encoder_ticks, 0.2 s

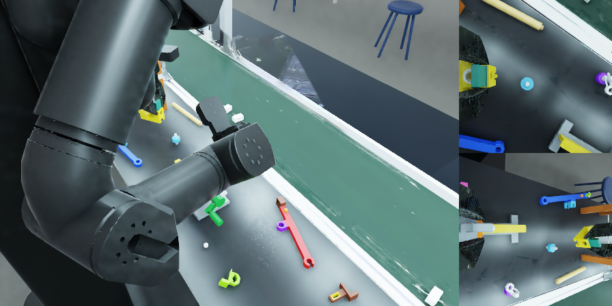R joints 41 -22 12 -124 34 2 64, 118 -46 125, -2 70 -71, 100 4 1, 26. L joints 36 73 -13 -143 37 62 2, 141 273 109, 10 -15 -98, -84 -55 0, 30. Camera -169 -601 717, 42 62 -66, 83 -56 0
2513,1794,2184,636,2440,2076,2780,26,2460,2875,1900,425,2473,2753,2072,30

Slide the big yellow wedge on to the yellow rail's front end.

2514,1795,2185,637,2439,2074,2779,25,2473,2881,1924,404,2493,2766,2082,0
